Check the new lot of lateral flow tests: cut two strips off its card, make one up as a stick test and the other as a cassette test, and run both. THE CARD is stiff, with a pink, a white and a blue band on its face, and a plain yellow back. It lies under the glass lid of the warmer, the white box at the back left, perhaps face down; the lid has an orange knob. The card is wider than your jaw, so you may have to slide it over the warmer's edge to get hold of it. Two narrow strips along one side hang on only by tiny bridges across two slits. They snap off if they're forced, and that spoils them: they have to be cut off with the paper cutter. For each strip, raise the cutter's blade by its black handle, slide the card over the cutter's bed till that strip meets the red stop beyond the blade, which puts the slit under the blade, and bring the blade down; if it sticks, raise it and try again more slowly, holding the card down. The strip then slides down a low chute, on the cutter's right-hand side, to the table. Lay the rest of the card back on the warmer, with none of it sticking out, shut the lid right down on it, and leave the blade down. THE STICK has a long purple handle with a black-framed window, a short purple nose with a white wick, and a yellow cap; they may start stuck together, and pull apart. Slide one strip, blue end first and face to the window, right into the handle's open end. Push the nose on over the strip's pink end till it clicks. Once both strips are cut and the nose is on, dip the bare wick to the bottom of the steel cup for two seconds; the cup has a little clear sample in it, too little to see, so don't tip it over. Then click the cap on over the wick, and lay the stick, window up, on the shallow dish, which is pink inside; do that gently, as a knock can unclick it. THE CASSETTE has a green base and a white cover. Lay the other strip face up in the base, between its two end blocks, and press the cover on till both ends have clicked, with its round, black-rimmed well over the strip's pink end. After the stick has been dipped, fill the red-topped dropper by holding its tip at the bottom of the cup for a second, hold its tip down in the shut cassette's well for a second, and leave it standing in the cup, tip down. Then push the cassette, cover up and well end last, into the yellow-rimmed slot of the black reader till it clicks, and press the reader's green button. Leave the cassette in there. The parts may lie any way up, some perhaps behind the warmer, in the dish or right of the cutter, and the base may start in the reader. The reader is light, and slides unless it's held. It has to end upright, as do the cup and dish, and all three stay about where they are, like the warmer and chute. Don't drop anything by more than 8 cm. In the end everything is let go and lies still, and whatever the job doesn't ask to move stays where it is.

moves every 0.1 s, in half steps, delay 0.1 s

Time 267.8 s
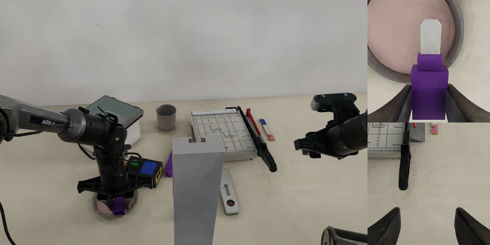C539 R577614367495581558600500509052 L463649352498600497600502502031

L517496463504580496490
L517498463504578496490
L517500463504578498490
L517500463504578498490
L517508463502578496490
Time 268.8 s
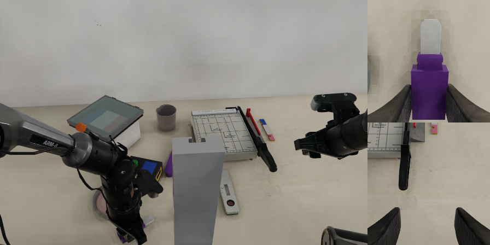C539 R577614367495581558600500509052 L469657339498600499559500420031

L500518500
L498510500
L498506498
L496502498
L496502498
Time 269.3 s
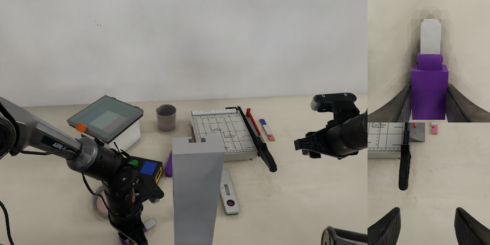C539 R577614367495581558600500509052 L469659340499600499559500419031

L496500498
L496500498
L496500498
L496500498
L496500498
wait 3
L498500500500500500524
L500500500500500500524
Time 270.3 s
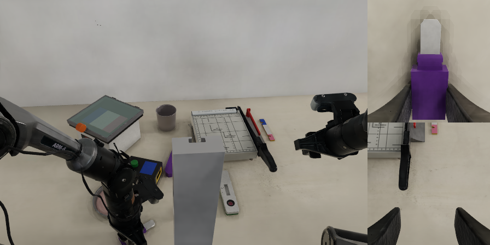C539 R577614367495581558600500509052 L469660339499600499559500419032

L500500500500500500519
hold
hold
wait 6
L500482500
L500466500
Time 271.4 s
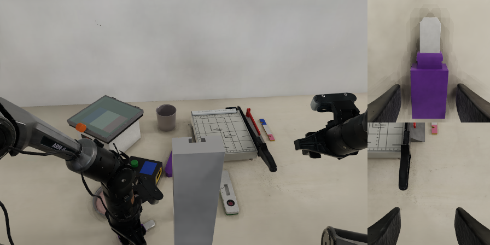C539 R577614367495581558600500509052 L469660339499600500559500419053

L500434500
L500412500
L508430523502492498500
L516458546506484497500
L530476587515472491500
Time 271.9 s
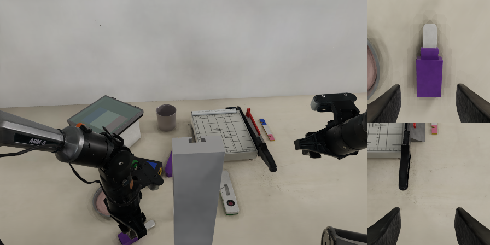C539 R577614367495581558600500509052 L471648342501600502560501420053

L541482622521460486500
L551484645526454484500
L554484654530452483500
L556482654530452481500
L554482654528452480500
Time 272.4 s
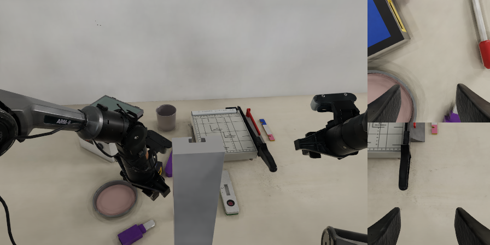C539 R577614367495581558600500509052 L480645365508598517579505439053

L554482654528452480500
L554480656528452480500
L548482639526456482500
L543482622524460484500
L528488587517470487500
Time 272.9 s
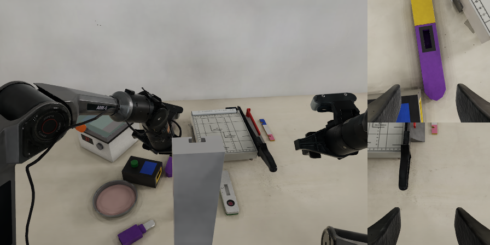C539 R577614367495581558600500509052 L491642395510592538594503467053

L518490562513480491500
L509494535507488495500
L504494520504494496500
L501496512
L501496510
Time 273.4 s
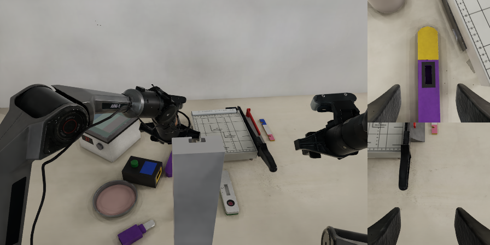C539 R577614367495581558600500509052 L495642404510589544597501477053

L501496510
L501496510
L501496510
L501494510
L499496508
L499498506
L500498504
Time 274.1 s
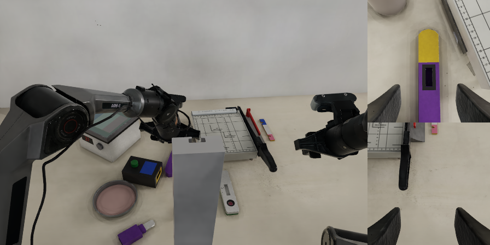C539 R577614367495581558600500509052 L495642404510589545598501478053

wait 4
L500516502
L500536500
L500570498
L499598494
L497590492
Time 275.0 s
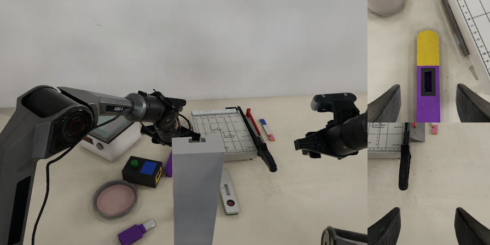C539 R577614367495581559600500509052 L495647406510588547598500478053

L497568492
L499538494
L500524496
L499514494
L497510492
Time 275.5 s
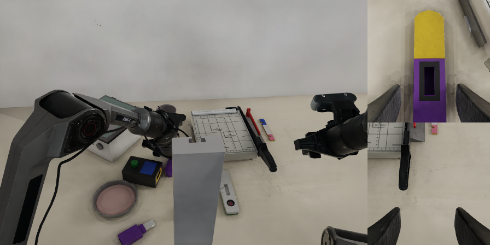C539 R577614367495581559600500509052 L495658406510588547598500478053

L497508492
L497508492
L497508492
L497508492
L495508491
L497508494
L497506494
L497506494
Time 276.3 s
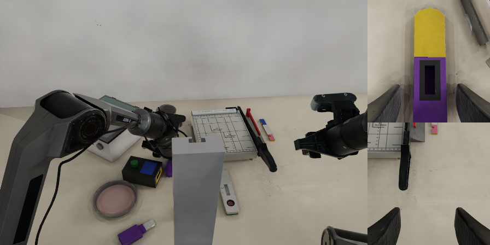C539 R577614367495581559600500509052 L495658405510588546598500478053

L497506494
L498504496
L498504496
L498504496
L498504496
L498504496
L499504494
L498504496
L498504496
L496504496
L498504496
L498504496
L498504496
L498504496
L496504496
L496504496498500502460
L498502498498500500460
L498500498498500500462
L498500498500502500471
L500500498500502502471
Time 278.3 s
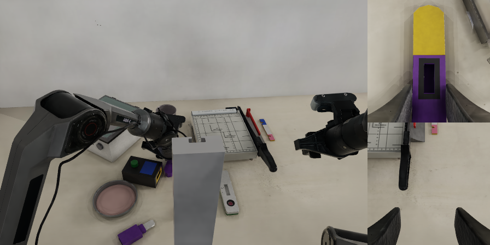C539 R577614367495581559600500509052 L494659405510588546598500478031

L500500498500500502471
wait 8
R490498497502490498523 L498486498
R480496494505480494523 L498470498
R459492486509460489512 L500436500
R440490478514442483500 L502404500
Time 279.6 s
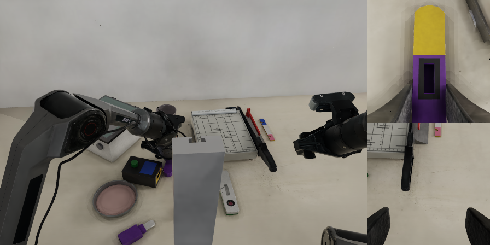C539 R575612367492579561598497518074 L493658404507589545598503479031

R428492473514432481500 L510412501505504494490
R424492471514428479500 L512436499507508495490
R424492469514428479500 L523446468514532499490
R424492469514428479500 L532440437524554506490
R424494469514428479500 L546426414531572509490
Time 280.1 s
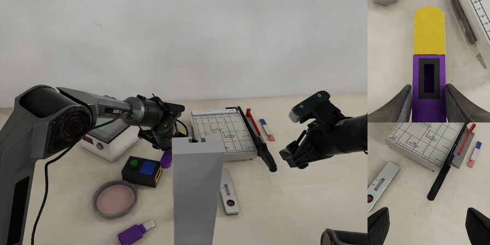C539 R560608363473573562577478559075 L493646399510588546595505468031

R426492469514426479500 L554418411537578507490
R426488469516428479500 L556416411537580507490
R426484471518428480500 L554418411537580507490
R428486471516428479500 L552420408535582507490
R432488476518428480500 L551420406535582507490
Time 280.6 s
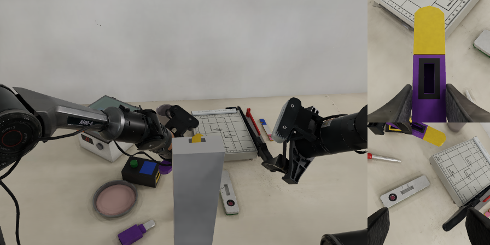C539 R547605358454571553540463584075 L500634383528580553568522431031

R440490478516436479500 L551420406535580507490
R444492479514444483500 L549422406535578507490
R461494484507460487500 L544430418530568505490
R477500492507472489500 L539438427526558502490
R490504497503484492500 L531452449518540498490
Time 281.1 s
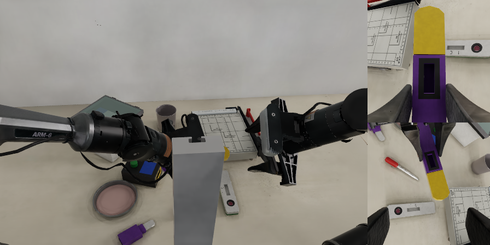C539 R535602354443571540500451587075 L509621364549573547518544412031

R496506498501492494500 L521462464512526495490
R500506500 L514472481509514495490
R500506498 L511478489505508492490
R502508500 L509480495503504492490
R502508500 L508482497503502492490
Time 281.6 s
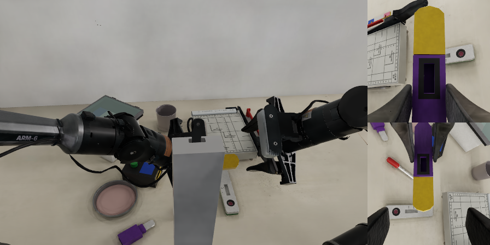C539 R534602354442572539496450586075 L510619360553572544508548412031

R504506500 L506482499503500492490
R502508500 L506480499503500492490
R502508500 L506480499503500492490
R502508500 L506480499503500492490
R504508500 L506482499503500492490
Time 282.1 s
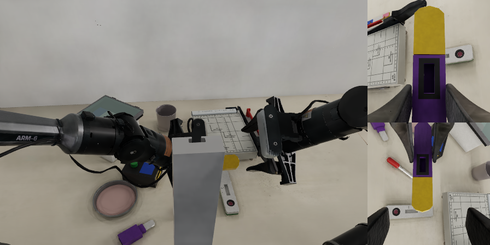C539 R534602354442572539496450586075 L511619360554572544507548412031

R504508500 L506482499503500492490
R504508500 L508482499503500492490
R502508500 L508482499503500492490
R502508500 L508482497503502492490
R502508500 L508482497503502492490
R502508500 L506482499505502492490
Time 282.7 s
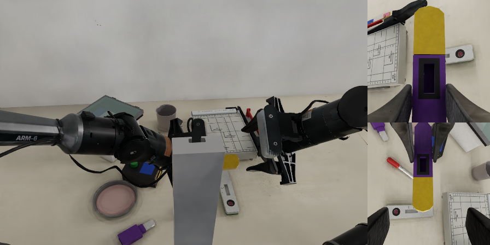C539 R534602354442572539496450586075 L510619360554572544508548412031

R504508500 L506482499503502492490
R504506500 L508482499503500492490
R502506500 L508480499503500492490
R502506500 L508480499503500492490
R502506498 L508480499503500492490
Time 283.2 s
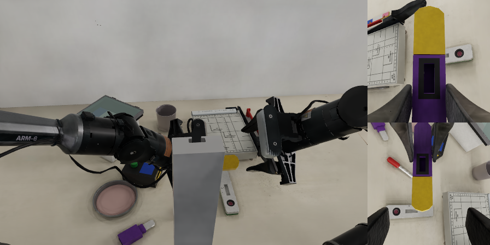C539 R534602354443572539496450586075 L510619360554572544507547412031

R502506500 L508480499503500492490
R502506500 L508480499503500492490
R502504500 L508480499503502492490
R502504500 L508480499505502492490
R502504500 L508480499505502492490
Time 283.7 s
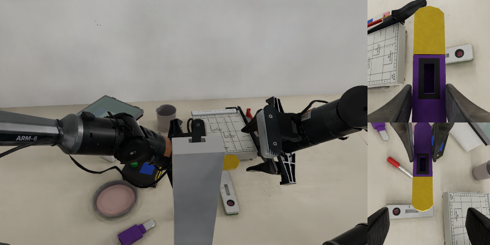C539 R534602354443572539496450586075 L510619360554572544507547412031

R502504500 L508480499503500492490
R502504500 L508480499503500492490
R502504500 L508480499503500492490
R502504500 L508480499503500492490
R502504500 L508480499503502492490
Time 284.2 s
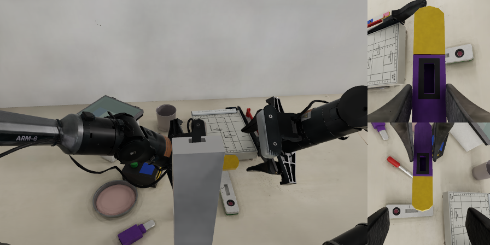C539 R534602354443572539496450586075 L510619360553572544507548412031

R502504500 L508480499503502492490
L508480499505502492490
L508480501503500492490
L508480501503500490490
L508480499503500492490
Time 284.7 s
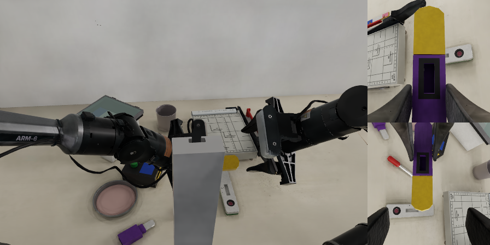C539 R534603354443572539495450587075 L510619359554572544507548412031

L508480501503500492490
L508480499503500492490
L508480499503500492490
L508480501503500492490
L508480499503500492490
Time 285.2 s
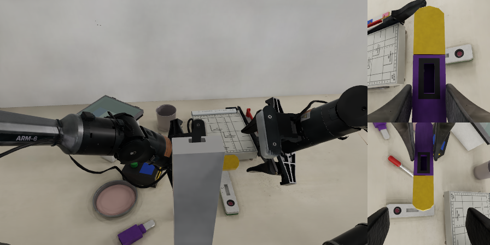C539 R534603354443573538495450587075 L510619360553572544507548412031

L508480499503500492490
L508480499503502492490
L508480499503502492490
L508480499505502492490
L506480501505500492490
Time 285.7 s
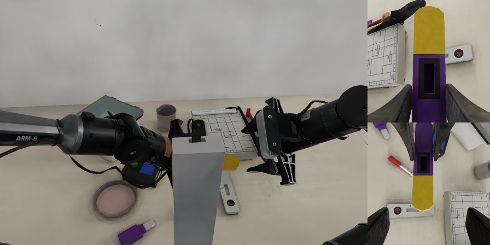C539 R534603354443573538495451587075 L511619359554572543507548412031

L506480501503500492490
L508480501503500492490
L508480499503500492490
L508480499503500492490
L508480499503500492490
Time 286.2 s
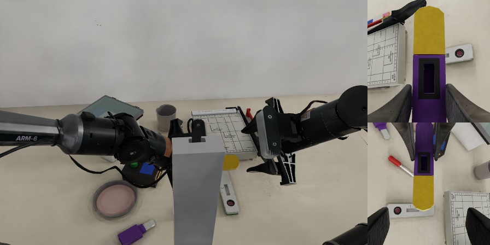C539 R534603354443573538495451587075 L510619360553572544507548412031

L508480499503500492490
L508480499503502492490
L508480499503502492490
L508480499503502492490
L508480501503500492490
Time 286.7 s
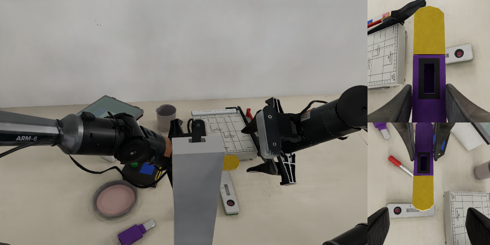C539 R534603354443573538495451587075 L510619359554572544507548412031

L506480501503500492490
L506480501503500492490
L508480501503500492490
L506480501503500492490
L506480501503500492490
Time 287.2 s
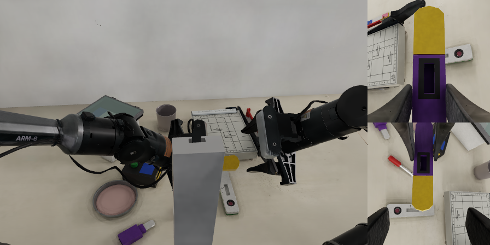C539 R534603354443573538495451587075 L511619359554572543506548412031

L508480501503500492490
L508480501503500492490
L506480501503500492490
L506480501503500492490
L506480501503500492490
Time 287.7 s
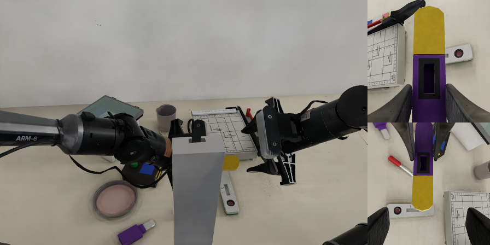C539 R534603354443573538495451587075 L511619359554572543506548412031

L506480501503500492490
L506480501503500492490
L506482501503500492490
L506488501503500494490
L506492501
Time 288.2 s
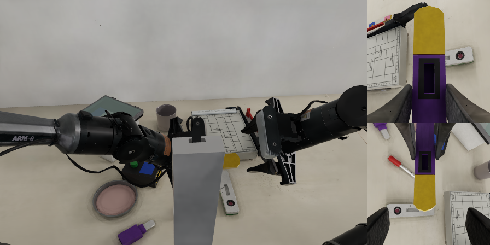C539 R534603354443573538495451587075 L511617359555571544508548413031

L504496500
L504496500
L504496500
L504496500
L504496500
L504496500
L504496500
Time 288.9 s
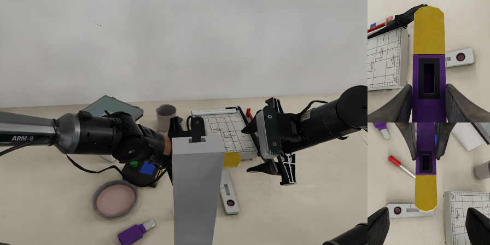C539 R534603354443573538495451587075 L511617359555571544508548413031

hold
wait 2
R494508501
R489516505
R477532514498498502500
R468546521
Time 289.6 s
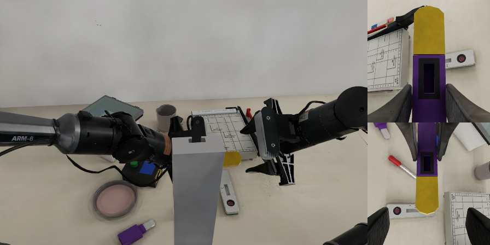C539 R533604354443573538494451587075 L511617359556570544509548413031

R464548523
R462542521500498504500
R468532517
R473526514
R479518510
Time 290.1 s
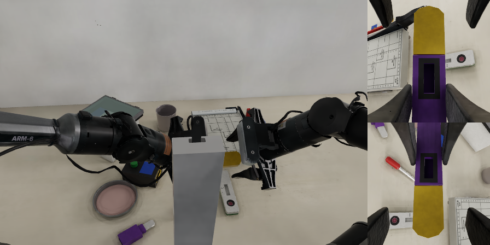C539 R528613359443574536493452588075 L511617359556570544509548413031

R485514507
R490508503
R494504499
R494502497
R496502498
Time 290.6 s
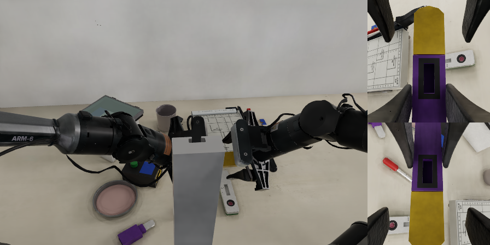C539 R526615360443574536493452588075 L511617359556570544509548413031

R496502498
R496502498
R496502498
R496502498
R496502498
R496502498
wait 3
R498500500500500502460
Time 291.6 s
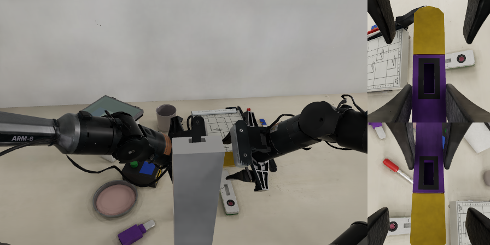C539 R525615360443574536493452588075 L511617359556570544509548413031

R500500500500500502460
R500500500500500500460
R500500500500500500460
R500502500500500500470
R502502500500500500471
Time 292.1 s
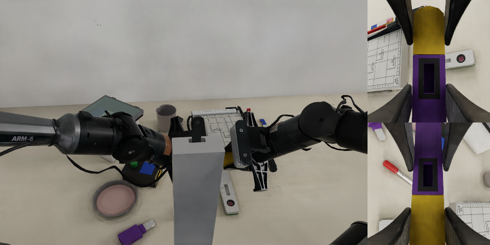C539 R525615360442573536493452588030 L511617359556570544508548413031

R502502500500502500471
hold
hold
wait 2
L500500500
R504502498 L498502500
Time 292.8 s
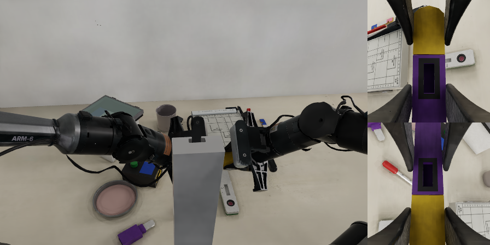C539 R525615360442573536494452588030 L511617359556570544508549413031

R508502501 L496504500
R510502501 L494506501500498502490
R512502499500500498490 L492508501
R514502499 L490510501498498504490
R520504498 L488512499497498506490
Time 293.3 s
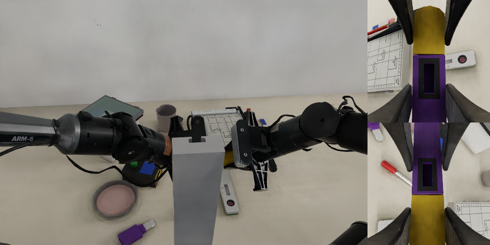C539 R525615360442572537495451587030 L512616360556569545509549413031

R526504498 L486514499497500506490
R534504497 L490512497
R539502495 L494506497500500504490
R533498495 L498504498
R525492494 L498502498498500500490
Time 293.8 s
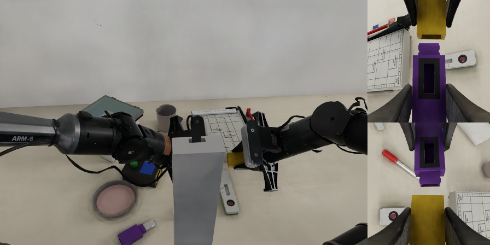C539 R532616360444574537495452588030 L511616360556569545509549413031

R515490493 L500502496
R509492493
R503492494
R500494496
R498494496
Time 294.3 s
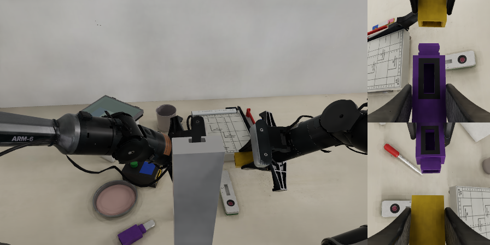C539 R535615360444574537495452588030 L511616360556569545509549413031

R498494496
R496494496
R496494496
R496492496
R496492496
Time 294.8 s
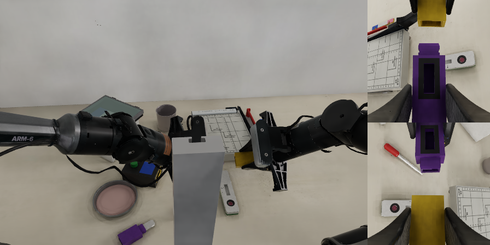C539 R535615360444574537495452588030 L512616360556570545509549413031

R496494496
R496492496
R496492496
R496494496
R496494496
R496494496
R496494496
R496492496
R498494496
R498494498
R500496500
R498496500
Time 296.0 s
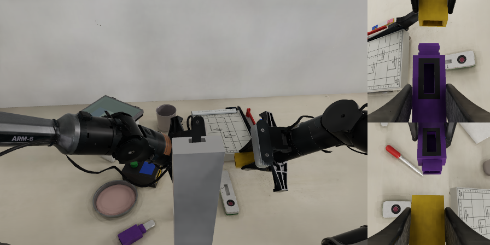C539 R535615359443574536494452588030 L511617359556570545509549413031

R498496500
R498496500
R500496500
R500496500
R498496500
R503506512490500495490
R508516523481502492490
R506532569469502483490
R502546607460502476490
R478546635470496479490
R457542641481492486490
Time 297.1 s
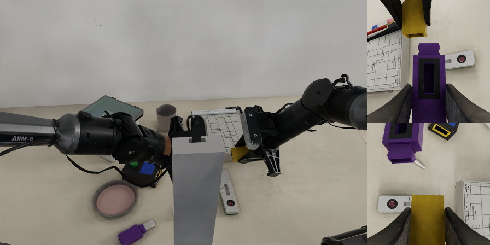C539 R534620372449583523491468594030 L511617359556570545509549413031

R430536630494490495490
R411536620500490502490
R392538609499496508490
R380538604499502514490
R369544589494512518490
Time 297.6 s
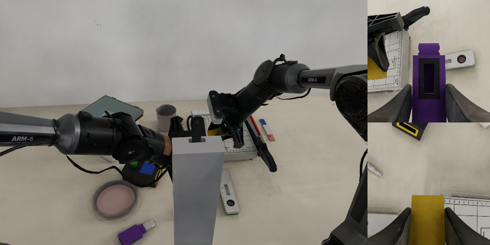C539 R518629397450585515485475596030 L511617359556570545509549413031

R364548578490518521490
R362558562480526524490
R363564552471534528490
R378574535466536525490
R395578525464536523490
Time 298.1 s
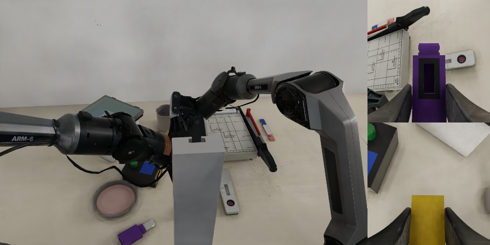C539 R491642410440579512501486599030 L511617359556570545509549413031

R434574516477526514490
R465568511487516509490
R485546511498506504490
R491530509
R495514508
